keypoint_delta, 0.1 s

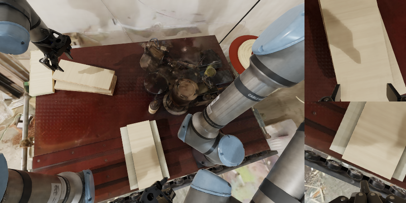R 83 610 -156, -8 99 10, 78 0 63, 0. L -332 595 385, 11 99 -4, -36 0 -93, 72. Camera 748, 11 93 34, 99 -12 0

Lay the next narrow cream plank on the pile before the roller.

R500500500504500503497500498 L410498507522500504486500505
